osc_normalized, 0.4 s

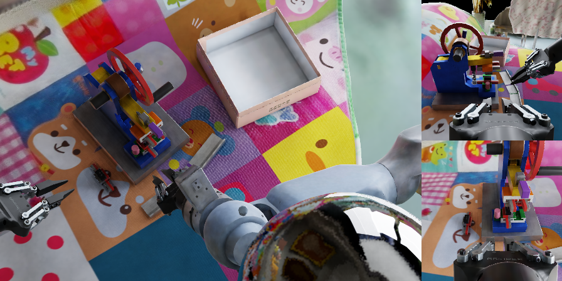R 400 38 91, 68 20 -70, 27 -96 0, 17. L 415 197 170, 24 -82 -53, -96 -28 0, 19. Camera 33 93 1113, 35 -15 -92, -40 -92 0

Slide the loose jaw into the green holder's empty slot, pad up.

[-0.054, 0.286, -0.150, -0.004, -0.005, -0.005, 0.69, 0.000, 0.000, 0.000, 0.000, 0.000, 0.000, 0.63]
